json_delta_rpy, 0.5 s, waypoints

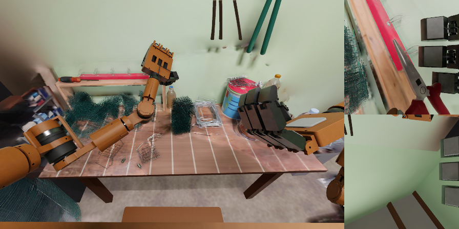R 419 -263 399, 78 31 54, 61 -55 -57, 70, tips -134 -46 136, -172 -125 131, -150 -155 129, -126 -181 116. L 777 84 269, 32 42 -85, 64 57 52, 41, tips -131 58 131, -150 121 125, -109 132 126, -83 155 115. Base. Head 0 43. Camera 84 2 627, 73 0 -68, 0 -100 0

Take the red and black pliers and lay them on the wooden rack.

{"right": {"position": {"x": 0.0, "y": 0.0, "z": 0.1}, "grip": 0.61, "thumb": {"thumb_x": -0.4, "thumb_y": -0.6, "thumb_z": -0.6}, "middle": {"middle_x": -0.2, "middle_y": -0.1, "middle_z": -0.1}, "ring": {"ring_x": -0.3, "ring_y": -0.2, "ring_z": -0.1}}, "left": {"position": {"x": 6.6, "y": 9.2, "z": -22.0}, "rotation": {"roll": 0.0, "pitch": 0.1, "yaw": 0.1}, "grip": 0.33, "thumb": {"thumb_x": -0.4, "thumb_y": -0.6, "thumb_z": 0.4}, "index": {"index_x": 0.0, "index_y": 0.0, "index_z": 0.2}, "middle": {"middle_x": 0.9, "middle_y": -0.9, "middle_z": -0.1}, "ring": {"ring_x": 0.4, "ring_y": -0.4, "ring_z": 0.0}}}
